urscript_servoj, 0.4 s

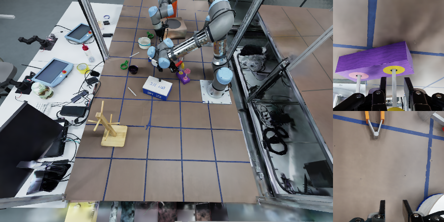R joints 102 -69 97 -104 -82 -179, 480 -94 95, -28 9 -96, -15 98 13, 27. L joints -91 -111 -107 -98 82 -7, 341 201 77, -71 -14 -69, 19 -98 1, 28. Camera 467 1124 1014, -4 -47 -88, -100 -2 5
servoj([1.7832, -1.1990, 1.6966, -1.8196, -1.4337, -3.1173]) # right
rq_move(177) # right
servoj([-1.5885, -1.9328, -1.8615, -1.7018, 1.4349, -0.1244]) # left
rq_move(173) # left

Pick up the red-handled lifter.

servoj([2.0750, -1.4526, 2.0817, -2.1382, -1.5455, -3.2779]) # right
rq_move(179) # right
rq_move(172) # left
